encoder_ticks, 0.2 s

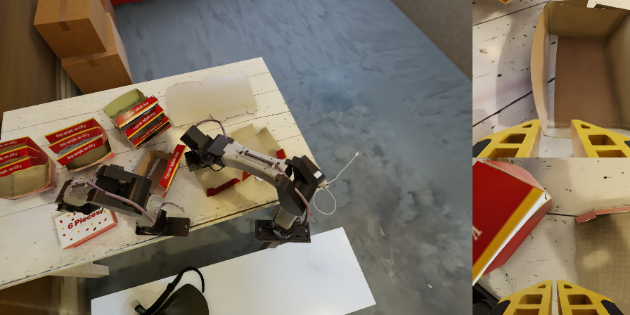R joints 58 92 74 -42 -1 34, 208 115 158, 24 44 -87, 46 -84 -30, 2. L joints 83 81 44 -72 46 101, 137 363 101, 68 -32 -66, -25 -95 19, 20. Camera -195 -41 989, 46 0 -89, 3 -100 2
2709,3099,2893,1568,2037,2432,2,2989,2975,2546,1231,2575,3202,20

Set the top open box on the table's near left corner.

2709,3099,2894,1569,2037,2432,1,2963,2972,2529,1267,2581,3162,20
